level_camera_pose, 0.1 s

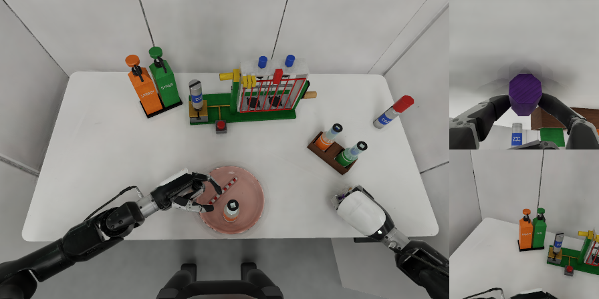R 382 697 144, 33 74 58, -87 0 49, 26, tips 5 125 183, 7 174 178, 0 118 110, -25 125 117, -49 124 113. L -8 601 126, 91 1 -42, 42 1 91, 30, tips 4 125 189, 4 173 185, 10 119 114, 34 124 118, 58 125 113. Camera 717, 3 92 40, 100 -3 0
R595674286533574558413500549026t500500500i500500500m500500500r500500500l500500500 L498650281591501458542501591030t500500500i500500500m500500500r500500500l500500500

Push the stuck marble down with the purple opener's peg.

R596669286533574559413501549000 L494647287592506461539497592000t497516493i498484494
